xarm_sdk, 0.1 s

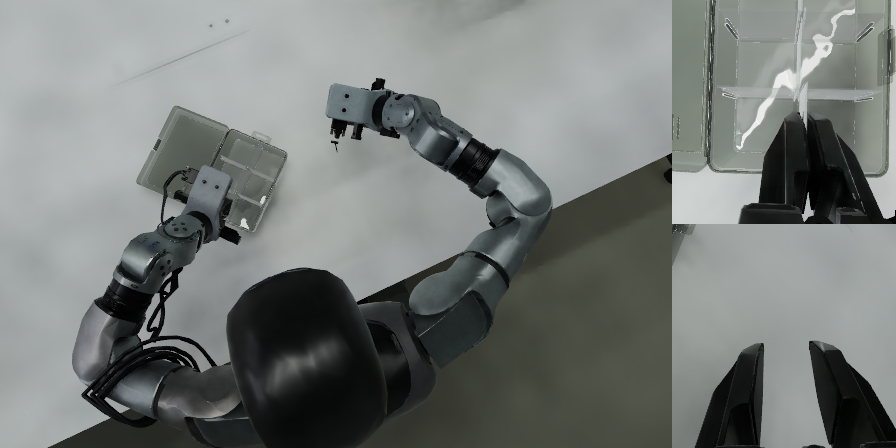R 361 -158 109, 59 43 -69, 77 -55 32, 24. L 291 84 67, 37 -39 -84, -73 -68 0, 1. Camera 94 -35 846, 11 -5 -99, -39 -92 0
right.set_servo_cartesian([361.0, -158.4, 109.1, 155.3, -40.8, 71.3])
right.set_gripper_position(254)
left.set_servo_cartesian([291.0, 84.0, 67.4, -179.8, -32.8, -47.3])
left.set_gripper_position(13)

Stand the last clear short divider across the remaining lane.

right.set_servo_cartesian([361.0, -158.3, 109.2, 155.2, -40.8, 71.3])
right.set_gripper_position(248)
left.set_servo_cartesian([292.0, 86.0, 68.0, -179.8, -32.8, -47.3])
left.set_gripper_position(0)
